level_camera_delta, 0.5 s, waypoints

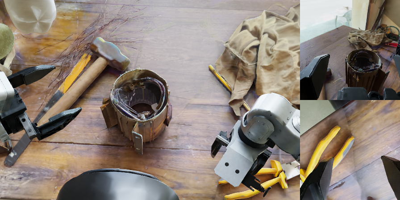R 155 673 153, -15 96 -22, -81 0 58, 62. L -139 497 230, 83 17 54, 54 -1 -84, 81. Camera 754, 0 92 39, 100 0 0

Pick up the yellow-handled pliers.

R577500466500556499499 L500500500
